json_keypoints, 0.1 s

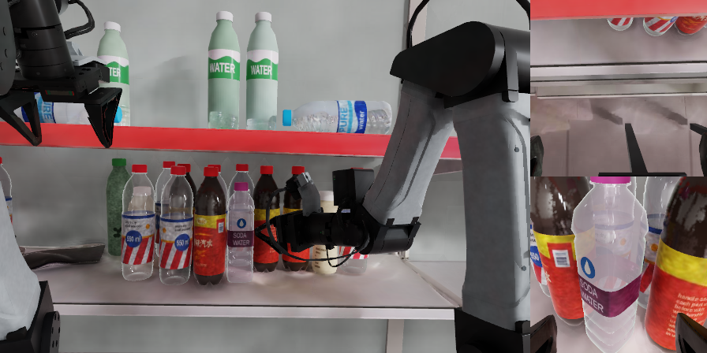R 373 -11 129, 62 77 -17, 78 -62 1, 76. L 197 280 300, 46 2 -89, 1 -100 -1, 98. Camera -252 -1 297, 99 1 -10, 2 -100 2
{"right": {"points": [299.2, -103.8, 149.1, 335.6, 18.5, 128.5, 410.5, -41.2, 129.5]}, "left": {"points": [141.9, 278.3, 406.7, 197.4, 221.2, 299.3, 196.0, 339.4, 300.7]}}

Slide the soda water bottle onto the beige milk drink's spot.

{"right": {"points": [302.1, -100.2, 145.9, 337.0, 22.4, 125.5, 411.9, -35.8, 124.6]}, "left": {"points": [141.9, 278.3, 406.7, 197.4, 221.2, 299.2, 196.0, 339.3, 300.6]}}
